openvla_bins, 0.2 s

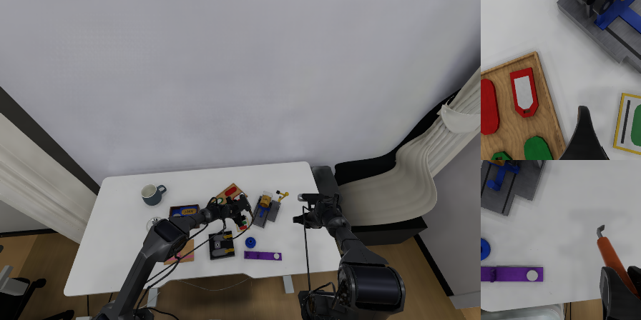R 263 241 852, 2 40 92, 100 0 -3, 12. L 5 248 1060, 41 22 88, 43 81 -40, 53. Camera 1058, -2 -62 -79

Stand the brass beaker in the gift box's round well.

128 128 128 128 128 128 0 151 124 125 139 134 96 149
